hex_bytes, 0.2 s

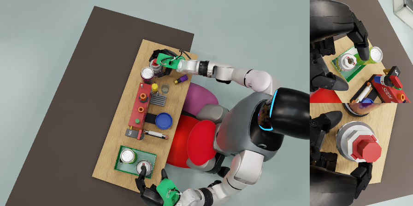R -5 1049 447, -63 71 -33, -46 0 89, 75, tips -4 40 135, -6 127 128, -42 41 60. L -8 896 -15, 5 50 86, 100 0 -5, 51, tips 1 -53 132, -3 -115 128, -42 -41 59. Camera 1110, 0 97 26, 100 0 0

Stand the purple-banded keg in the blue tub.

7FA8057FD8017F47DB9C481A8598008137C7800800800800800800800800800800624800800800800800800800800800
